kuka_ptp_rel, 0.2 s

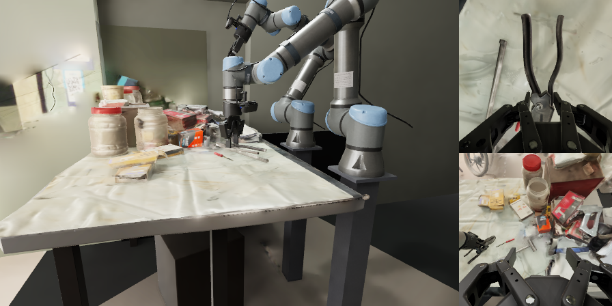R joints -72 -54 -111 -76 82 15, 380 -291 424, 50 0 -87, -1 -100 -1, 88. L joints -97 -96 -122 -52 89 -140, 434 37 80, 0 -1 -100, 75 67 -1, 45. Camera 652 994 289, -20 -95 -24, -98 21 0

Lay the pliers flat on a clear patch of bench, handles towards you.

L: PTP_REL {A1 2.38, A2 -0.64, A3 0.69, A4 -0.03, A5 0.11, A6 -18.16}
L: GRIP(4.4)
